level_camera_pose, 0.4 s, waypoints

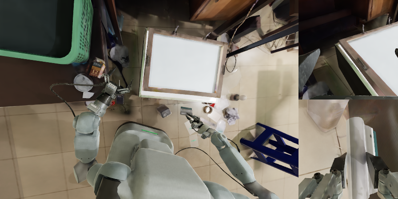R 479 846 -212, -43 77 48, 15 -46 87, 28. L -46 546 98, 55 25 80, 82 1 -57, 101. Camera 1089, 15 99 -8, 99 -15 0
R620711197457577548515454587028 L489636274555525580582501443101

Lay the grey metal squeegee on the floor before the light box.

R624754198459566563512436576000
